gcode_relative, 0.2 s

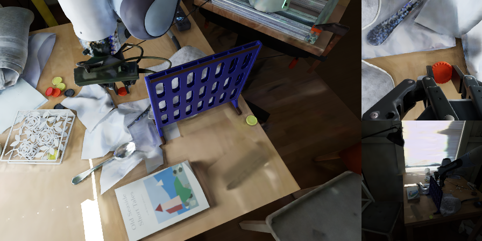R 702 -176 42, 1 0 -100, 69 -72 1, 31. Camera 899 184 535, -38 -27 -88, -57 82 0

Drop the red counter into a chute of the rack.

G91 G1 X-0.5 Y9.3 Z48.1 A7.2 B-6.2 C0.9 S0.4
